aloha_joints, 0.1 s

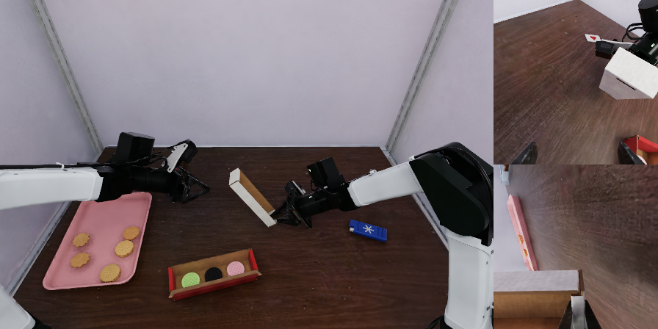R joints 29 114 62 4 -43 53, 342 -81 54, 9 82 -56, -8 -55 -83, 8. L joints -27 94 57 1 32 1, 358 119 165, 38 -79 -49, -79 -55 28, 67. Camera -161 -2 665, 77 0 -64, 0 -100 0
[-0.463, 1.632, 0.999, 0.025, 0.563, 0.026, 0.71, 0.509, 1.994, 1.080, 0.064, -0.750, 0.926, 0.09]

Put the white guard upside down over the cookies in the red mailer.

[-0.493, 1.709, 0.999, 0.319, 0.731, 0.062, 0.72, 0.467, 2.004, 0.949, 0.605, -0.934, 1.162, 0.00]
